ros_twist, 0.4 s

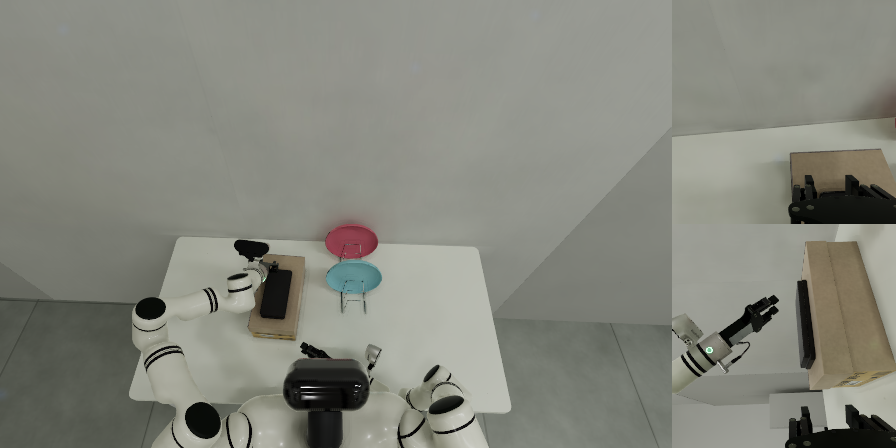R 269 57 115, 52 85 -1, 0 -1 -100, 41. L 531 187 183, 64 -5 -76, -13 -99 -4, 37. Camera -83 -3 1300, 57 -3 -82, -2 -100 2

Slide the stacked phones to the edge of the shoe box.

right_twist: {linear: {x: 0.002, y: -0.002, z: -0.001}, angular: {x: 0.00, y: 0.00, z: 0.00}}
right_gripper: {position: 0.040}
left_twist: {linear: {x: 0.072, y: -0.033, z: -0.061}, angular: {x: 0.03, y: 0.41, z: 0.06}}
left_gripper: {position: 0.036}
